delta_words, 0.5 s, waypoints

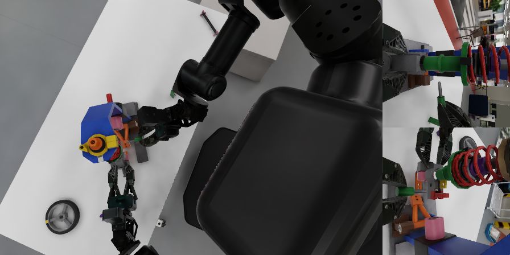R -174 815 108, -69 69 -21, -20 10 97, 15. L -251 856 20, -17 30 94, 98 2 17, 26. Camera 958, 0 98 18, 100 0 0

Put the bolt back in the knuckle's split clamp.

R left 9 up 1 near 14 ccw 2 tipleft 1 close 15 L right 0 tipaway 0 close 26
